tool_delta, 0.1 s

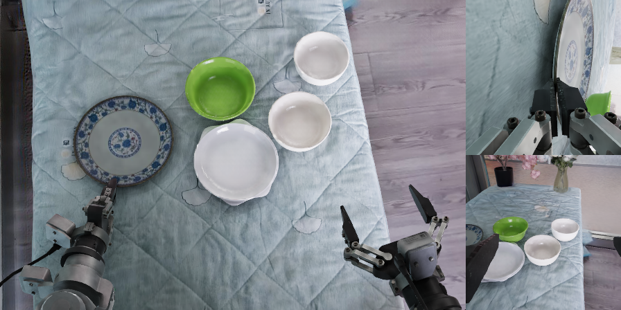R 198 946 295, -28 25 92, 95 -2 30, 100. L -210 1190 393, 14 47 87, 6 -88 47, 3. Camera 1208, 0 94 35, 100 0 0

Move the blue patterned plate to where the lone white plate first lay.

L500500500500500501497
